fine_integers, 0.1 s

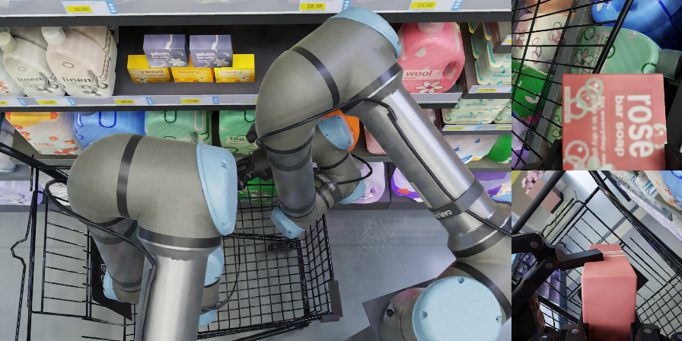R 442 -39 -284, 9 90 -43, 62 -39 -68, 32. L 453 -15 -286, 75 -13 -65, 67 15 73, 78. Camera 0 -11 920, 34 -10 -93, -31 -95 -2
44151,-3923,-28397,-19568,-6215,-5142,3195,45267,-1461,-28567,15851,17384,5749,7849

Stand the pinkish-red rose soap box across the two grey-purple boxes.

44150,-3923,-28397,-19555,-6201,-5156,51,44022,-1125,-27416,15840,17383,5765,8758
